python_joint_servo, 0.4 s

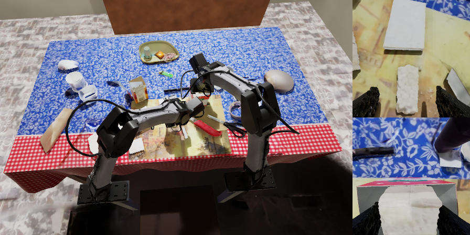R joints 24 113 90 -45 9 22, 430 -146 98, 39 1 -92, 0 -100 -1, 59. L joints -57 122 90 -49 -33 -74, 314 -4 54, 53 18 -83, 32 -95 0, 64. Camera -150 2 871, 49 -2 -87, -8 -100 -2
right.servo_j([0.415, 1.973, 1.570, -0.790, 0.148, 0.383])
right.gripper.move(0.059)
left.servo_j([-0.996, 2.126, 1.579, -0.862, -0.574, -1.284])
left.gripper.move(0.064)

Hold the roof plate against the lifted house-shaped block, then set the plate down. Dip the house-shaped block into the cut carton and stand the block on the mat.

right.servo_j([0.418, 1.906, 1.569, -0.809, 0.146, 0.385])
right.gripper.move(0.047)
left.servo_j([-0.997, 2.171, 1.519, -0.757, -0.576, -1.287])
left.gripper.move(0.063)
